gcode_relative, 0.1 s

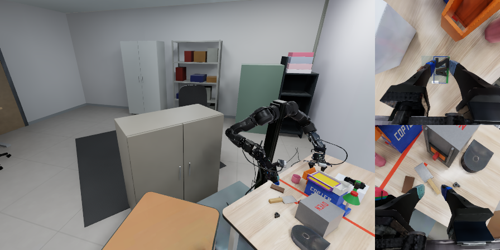R 208 -222 147, 55 30 -77, 50 -87 2, 35. L 260 205 37, 24 -35 -90, -83 -56 0, 29. Camera 590 -1112 843, -76 52 -39, 56 83 0

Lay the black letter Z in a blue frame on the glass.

T1 G91 G1 X-0.8 Y-1.6 Z-3.2 A-1.2 B0.1 C2.2 S36.7
T2 G91 G1 X0.1 Y-1.1 Z-0.1 A-0.1 B0.3 C-0.6 S23.0
